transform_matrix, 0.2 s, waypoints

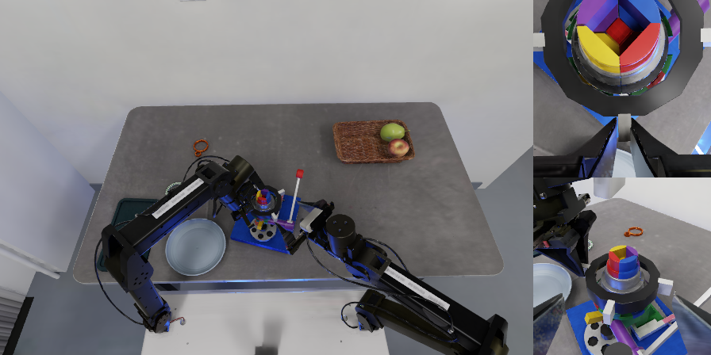R 227 -80 243, 66 67 -34, 71 -71 -1, 83. L 274 50 175, 12 -22 -97, -87 -49 0, 9. Camera -121 -34 986, 53 2 -85, -1 -100 -3
right matrix: 0.241 0.707 0.665 0.227 0.234 -0.707 0.668 -0.080 0.942 -0.005 -0.335 0.243; gripper: 0.083
left matrix: 0.473 -0.873 0.118 0.274 -0.846 -0.488 -0.216 0.050 0.246 0.002 -0.969 0.175; gripper: 0.009

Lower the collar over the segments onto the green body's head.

right matrix: 0.240 0.708 0.664 0.227 0.234 -0.706 0.668 -0.080 0.942 -0.005 -0.335 0.243; gripper: 0.084
left matrix: 0.475 -0.871 0.127 0.274 -0.842 -0.491 -0.222 0.050 0.256 -0.001 -0.967 0.169; gripper: 0.000
